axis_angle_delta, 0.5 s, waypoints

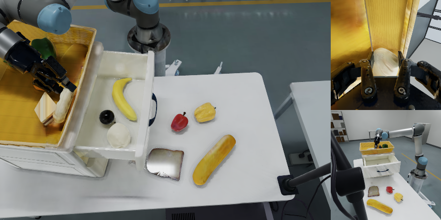R 616 81 381, 3 80 -60, -23 59 77, 48. Camera 832 501 967, -42 -21 -88, -43 90 0

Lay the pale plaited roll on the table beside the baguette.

position: -0.1 0.3 4.6; rotation: -0.31 0.80 -0.51 0.5; gripper: 0.7
